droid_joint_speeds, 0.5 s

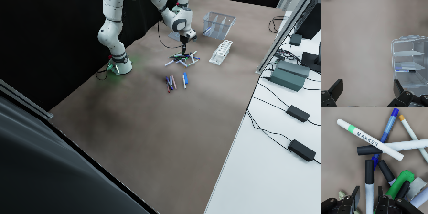R joints 22 24 25 -128 -20 147 29, 362 -123 44, 0 -1 -100, 54 -84 1, 34. L joints 5 -1 -9 -90 4 88 1, 550 524 478, -1 7 -100, -7 -99 -7, 88. Camera 854 -1146 862, -34 44 -83, 83 55 -6

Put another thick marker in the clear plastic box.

[0.02, 0.03, -0.03, -0.01, -0.03, 0.04, 0.02, 0.60, 0.00, 0.00, 0.00, 0.00, 0.00, 0.00, 0.00, 0.00]
